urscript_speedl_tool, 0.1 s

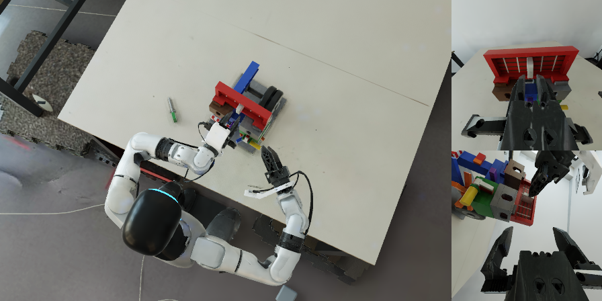R 118 1132 270, -38 -7 92, -29 -94 -19, 79. L 26 1140 370, 54 13 83, 84 2 -55, 22. Camera 1398, 0 97 23, 100 0 0

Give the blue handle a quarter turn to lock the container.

speedl(in_tool([0.016, -0.014, 0.007, 0.05, 0.03, 0.03]), a=5) # right
rq_move(25) # right
speedl(in_tool([0.000, 0.000, 0.000, 0.00, 0.00, 0.00]), a=5) # left
rq_move(187) # left
